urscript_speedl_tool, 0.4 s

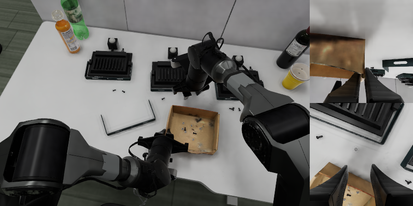R 123 635 362, 0 100 5, 94 -2 34, 36. L 36 655 225, 18 68 71, -98 8 17, 6. Camera 705, 0 89 45, 100 0 0

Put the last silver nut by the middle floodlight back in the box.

speedl(in_tool([0.022, 0.000, 0.049, 0.00, -0.07, 0.01]), a=5) # right
rq_move(162) # right
speedl(in_tool([0.000, 0.000, 0.000, 0.00, 0.00, 0.00]), a=5) # left
rq_move(247) # left
